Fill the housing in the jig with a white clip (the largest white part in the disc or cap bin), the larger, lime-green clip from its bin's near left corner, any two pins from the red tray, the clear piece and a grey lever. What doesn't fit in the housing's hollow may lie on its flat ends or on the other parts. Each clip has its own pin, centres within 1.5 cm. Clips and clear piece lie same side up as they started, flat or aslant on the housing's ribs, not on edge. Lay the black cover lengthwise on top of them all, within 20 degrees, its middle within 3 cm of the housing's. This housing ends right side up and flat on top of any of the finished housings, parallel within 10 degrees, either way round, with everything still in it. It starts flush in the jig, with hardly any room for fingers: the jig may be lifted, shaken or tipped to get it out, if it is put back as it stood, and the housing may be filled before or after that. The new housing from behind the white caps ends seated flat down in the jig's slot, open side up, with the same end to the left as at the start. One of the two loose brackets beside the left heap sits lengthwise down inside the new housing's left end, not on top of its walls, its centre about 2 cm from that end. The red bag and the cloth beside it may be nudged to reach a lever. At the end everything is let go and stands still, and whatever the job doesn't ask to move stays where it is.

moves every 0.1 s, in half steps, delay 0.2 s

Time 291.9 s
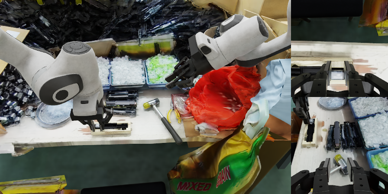C546 R518648408423564500500500600028e622557364 L456674379500600499400500495020e395533318

L500500500500500500509
L500500500500500500508
hold
hold
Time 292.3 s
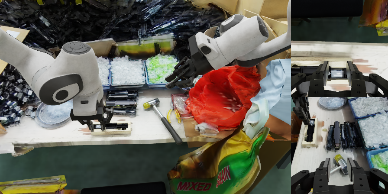C546 R518648408423564500500500600028e622557364 L456674379500600499400500495029e395533318

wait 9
L499494497
L497488497
L497464497
L497440497
L498416495
L493400490
L490394489
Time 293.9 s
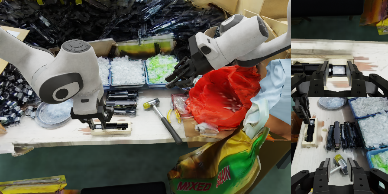C546 R518648408423564500500500600028e622557364 L457672380501600501400501495029e395532317

L487394490
L486422487
L485450484
L486476483495504502500
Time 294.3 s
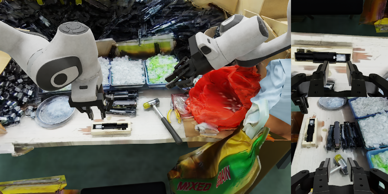C546 R518648408423564500500500600028e622557364 L458659381501600502400501493029e393527310

L487490481493504501500
L488494479494504499500
L488494479494504499500
L488492483496504500500
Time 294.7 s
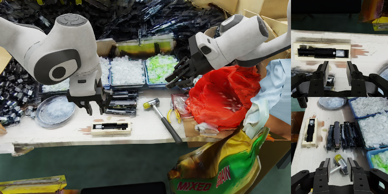C546 R518648408423564500500500600028e622557364 L457655381500600503400500493029e393526307

L490492489
L493492492
L498494495
L499496497
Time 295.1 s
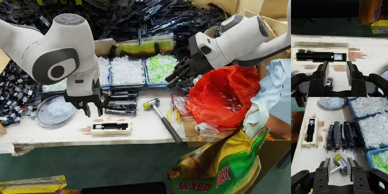C546 R518648408423564500500500600028e622557364 L456655379500600500400500495029e392525306

hold
hold
hold
hold
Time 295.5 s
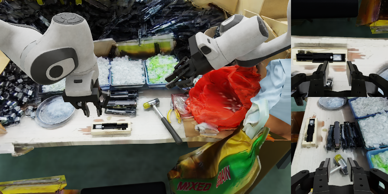C546 R518648408423564500500500600028e622557364 L456654379500600500400500495029e392524305

hold
hold
hold
hold
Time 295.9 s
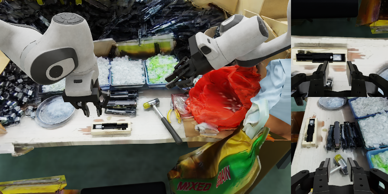C546 R518648408423564500500500600028e622557364 L456654379500600500400500495029e392524305

hold
hold
hold
hold
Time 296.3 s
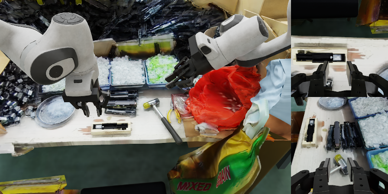C546 R518648408423564500500500600028e622557364 L456654379500600500400500495029e392524305

hold
hold
hold
hold
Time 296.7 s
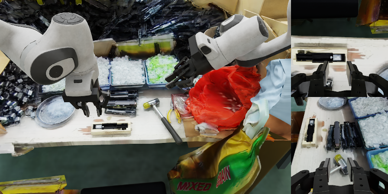C546 R518648408423564500500500600028e622557364 L456654379500600500400500495029e392524305

done
